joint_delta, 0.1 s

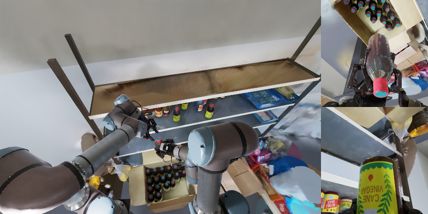R joints 100 -69 154 -223 -56 -26, 365 43 107, 52 66 -55, -78 62 0, 60. L joints 61 -92 117 -115 -129 90, 371 61 233, -30 -57 -77, 88 -47 0, 56. Camera -92 26 992, 68 -1 -73, -4 -100 -2

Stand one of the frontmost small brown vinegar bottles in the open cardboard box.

R500500500500500500461 L490505511475500487501
